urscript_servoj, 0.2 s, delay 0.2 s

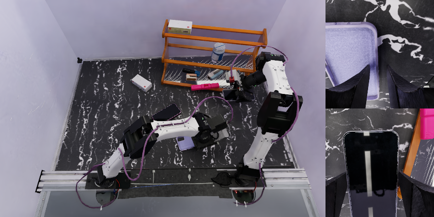R joints -12 113 101 -82 -35 -104, 373 -315 127, 7 57 -82, 100 -2 7, 74. L joints -70 128 103 -51 1 5, 153 -120 18, 6 -22 -97, -97 -26 0, 24. Camera -173 17 940, 51 3 -86, -1 -100 -4
servoj([-0.2139, 1.9644, 1.7638, -1.4343, -0.6107, -1.8082]) # right
rq_move(49) # right
servoj([-1.2256, 2.2344, 1.7894, -0.8949, 0.0103, 0.0813]) # left
rq_move(187) # left

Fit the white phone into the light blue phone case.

servoj([-0.2068, 1.9550, 1.7493, -1.4192, -0.6138, -1.7959]) # right
rq_move(80) # right
servoj([-1.2240, 2.2224, 1.7813, -0.8871, 0.0057, 0.0842]) # left
rq_move(189) # left
